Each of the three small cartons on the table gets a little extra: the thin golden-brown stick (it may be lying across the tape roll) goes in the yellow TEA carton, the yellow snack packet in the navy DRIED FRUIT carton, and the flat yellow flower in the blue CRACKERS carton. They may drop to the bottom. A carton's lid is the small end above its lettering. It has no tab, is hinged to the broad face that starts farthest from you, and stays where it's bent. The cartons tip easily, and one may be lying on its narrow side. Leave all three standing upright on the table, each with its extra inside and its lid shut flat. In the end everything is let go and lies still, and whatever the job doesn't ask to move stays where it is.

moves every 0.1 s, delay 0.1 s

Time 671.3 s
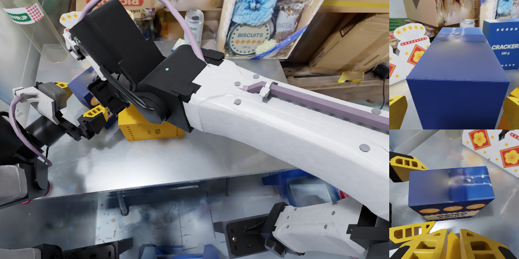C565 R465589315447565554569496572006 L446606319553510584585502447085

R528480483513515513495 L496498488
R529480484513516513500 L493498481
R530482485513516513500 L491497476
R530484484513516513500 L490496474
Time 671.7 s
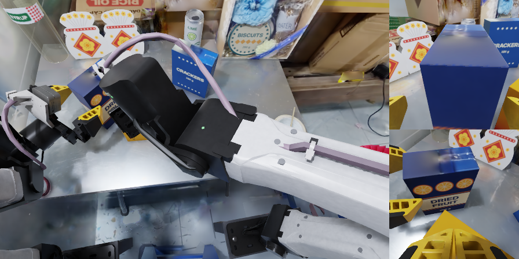C565 R475592307450556566576493564000 L442606316552510585585500448085

R531485484513516514500 L496497472498506505506
R532486484513516514500 L502498470496508510506
R532487485513516514500 L505490471501510516500
R533488485513516514500 L506485476506512520500
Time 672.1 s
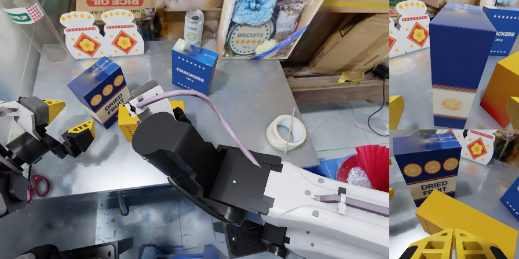C565 R485596299454545576583491555000 L441610306554523581584490446091

R534489485513516514500 L505484481507512522500
R533489485513516514500 L503480486509512524500
R534489485513516515500 L503480488509512525500
R536491484513517515500 L504482490508511525500
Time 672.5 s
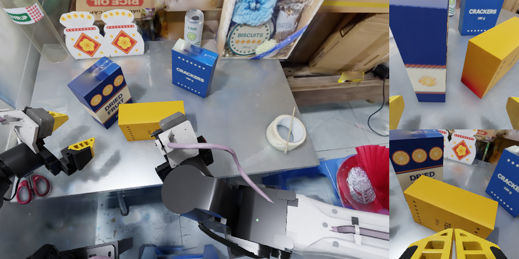C565 R495600292458533585588490547000 L444609298559537572578495438091

R536491485513517516500 L503485492507510524500
R525486493510514514500 L508487492504511525500
R515481500506512512500 L515489492501512526500
R506479503504509511500 L520489494499512527500
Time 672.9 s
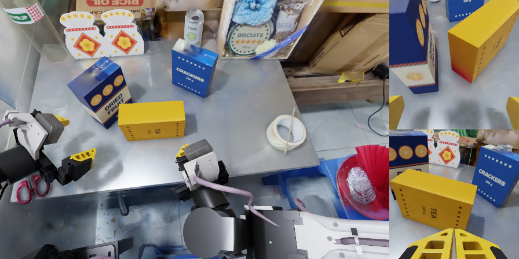C565 R504602288465523591592490538000 L449608293559551563571506429091

R502480501502506511500 L521489497497511527500
R500482500502504510500 L522490501495509526500
R498483500501503510500 L523491505494508526500
R498484500501502508500 L523491509493506525500
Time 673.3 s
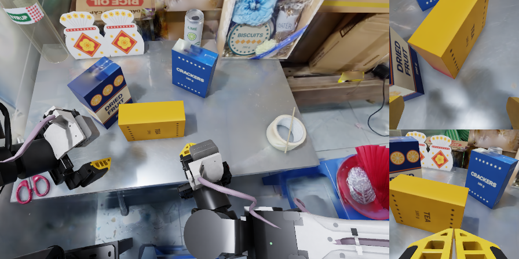C565 R505600288468520593594493534000 L460606290553570549553517417091

R498487500501501506500 L523492513491503524500
R496488500500500505500 L523494517491502523500
R496492500500500503500 L524493520491502523500
R497495500 L525492523492502523500
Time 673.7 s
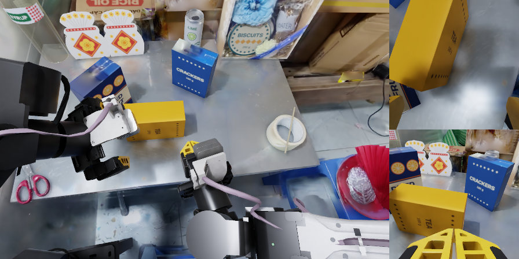C565 R504597288468518593594497533000 L471605293538586533538517409091

L526490526493502523500
L526490529493503522500
L526489531494504521500
L525490531495504519500
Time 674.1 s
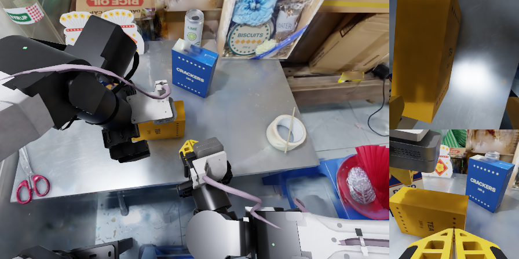C565 R504597288468517593594498533000 L481603300518597517526512404091

L522491528496504517500
L519492524498503514500
L512494517500501509500
L510495514500501507500
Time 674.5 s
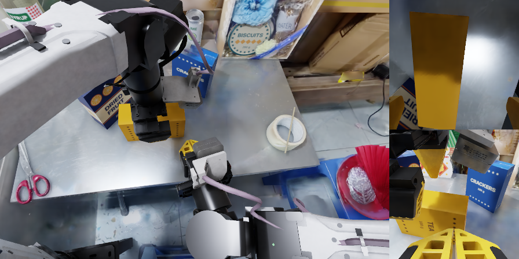C565 R504597288468517593594498533000 L488602307502599510519509402091

L509495512499501506500
L511496513499502506500
L510498511499502505500
L509498510500502505500
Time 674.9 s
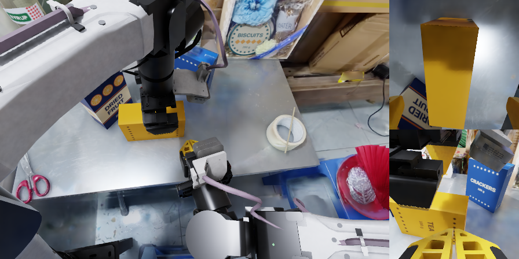C565 R504597288468517593594498533000 L490601310496600506516507402091

L509497509500502505500
L509497508499502505500
L509498508499502504500
L506500507500501503500
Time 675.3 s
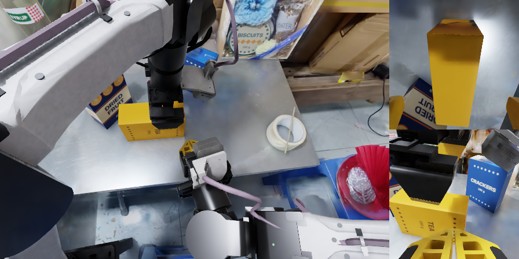C565 R504597288468517593594498533000 L492600312492600504514505401091

L504500504
L503499502
L503499501
L504499501
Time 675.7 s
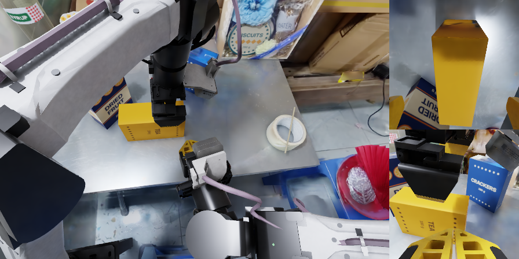C565 R504597288468517593594498533000 L493600313491599504514505401091

L504500501
L503500501
hold
hold
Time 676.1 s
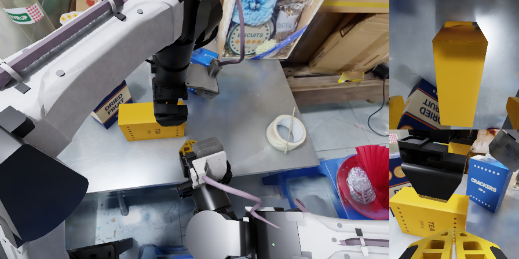C565 R504597288468517593594498533000 L494600313490599505513506401091

hold
hold
L500510499500501500500
L500519499
L499528497498502501500
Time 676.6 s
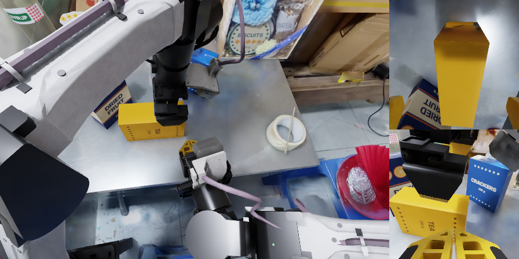C565 R504597288468517593594498533000 L494603314490599505513507401091

L497529494497502501500
L497530495498502500500
L496532495497502500500
L496525494497502500500
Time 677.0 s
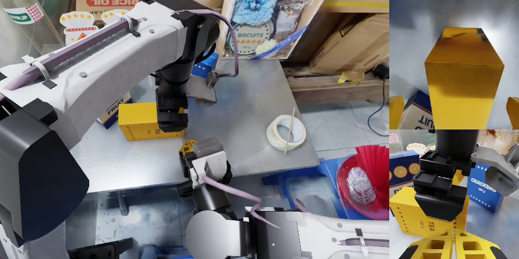C565 R504597288468517593594498533000 L494613314489599504513505401091

L496518495498502500500
L496512495
L496508495
L496505496498502500491
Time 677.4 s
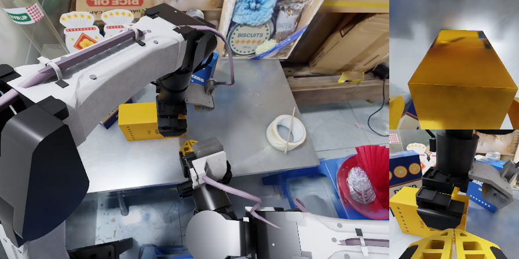C565 R504597288468517593594498533000 L494616314489599503513505401091

L497504497499502500491
L497504497499502500482
L497503497499502500482
L498500498500501499482
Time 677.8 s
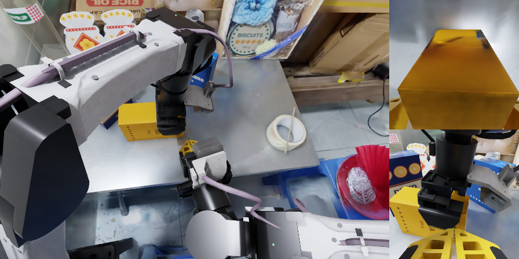C565 R504597288468517593594498533000 L493618313488599502512504401067

L499498500500501499482
L500496500500500499482
L501495500501500499482
L501495500501500499482
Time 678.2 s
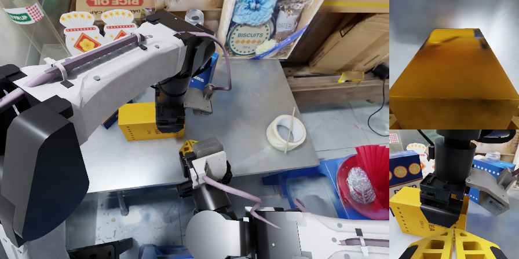C565 R504597288468517593594498533000 L493619313488599502511503401056

L501495500501500499491
L501495500501500499491
L501495500501500499491
L500495500
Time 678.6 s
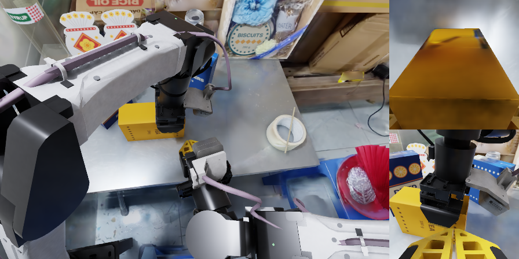C565 R504597288468517593594498533000 L493619313488599502511503401056

L500496500
L500496500
L499498500
hold
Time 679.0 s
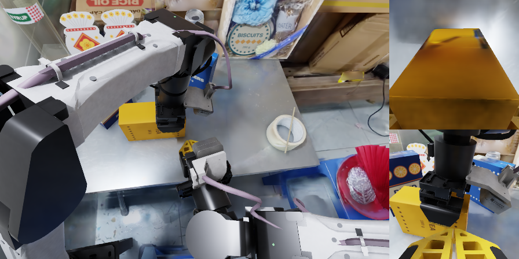C565 R504597288468517593594498533000 L494617312490599502511504401056

L499496500
L499493500
L500488502
L500483503
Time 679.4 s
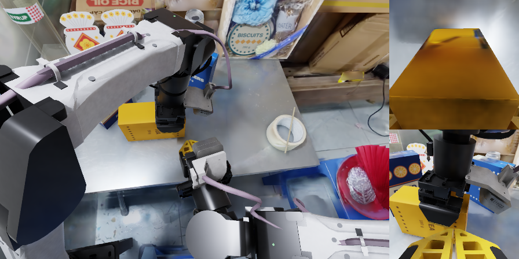C565 R504597288468517593594498533000 L493617311489599501511502401056

L503475506505498492490
L505471506507497484490
L504468503507497478490
L501472499506497477490
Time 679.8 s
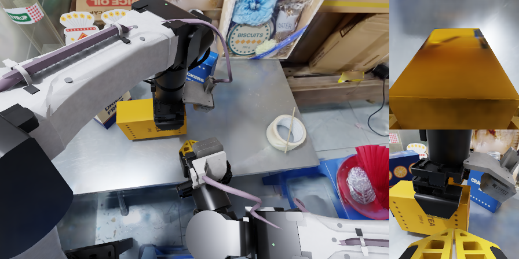C565 R504597288468517593594498533000 L494608312501600507513507401056

L501480496503497477490
L504485494502498477490
L505487493502498476490
L505486493502498475490
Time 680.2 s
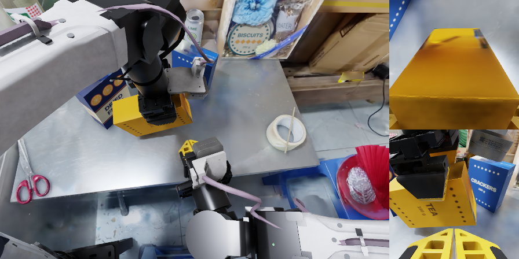C565 R504597288468517593594498533000 L492601312523596515519511403056

L505486493502498474490
L505487494502498474490
L506490493502499474490
L507492492502499474490
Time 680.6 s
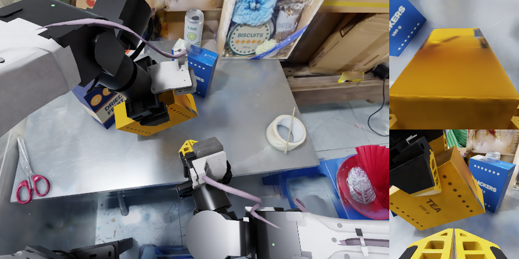C565 R504597288468517593594498533000 L491597310545586523525513404056

L507493491501498473490
L506494491500498472490
L506496491500498472490
L506498490499499472490
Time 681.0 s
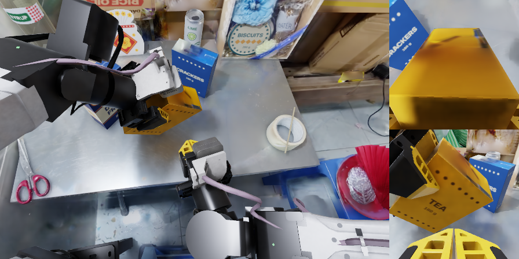C565 R504597288468517593594498533000 L491595309564570532531515406056

L506501489498499472490
L506502488498500472490
L506505487497500472490
L505507486496500472490
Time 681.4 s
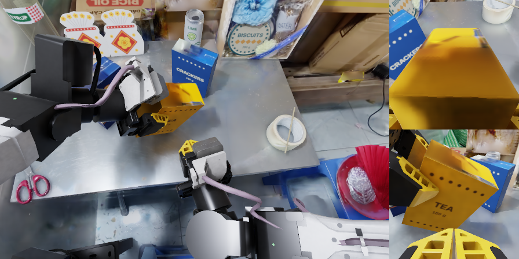C565 R504597288468517593594498533000 L491596308578548540538515409056

L504510486495501473490
L503512486493501476490
L503513488490502480490
L503518491488502484490
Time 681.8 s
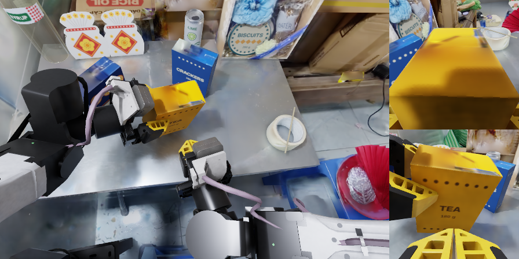C565 R504597288468517593594498533000 L491596306587523544542514410056

L502520493488501486490
L501520494489501487490
L500521496489501488490
L500521497489501490490
